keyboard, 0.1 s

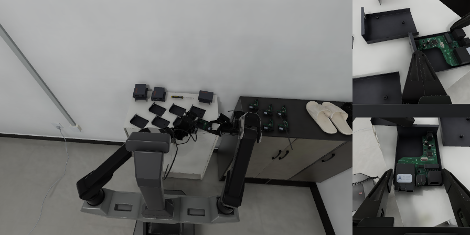R 208 915 620, -83 40 38, 42 0 91, 69. L 121 899 641, 56 41 72, 79 0 -61, 0. Camera 934, 0 80 60, 100 0 0

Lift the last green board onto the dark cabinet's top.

R> x24
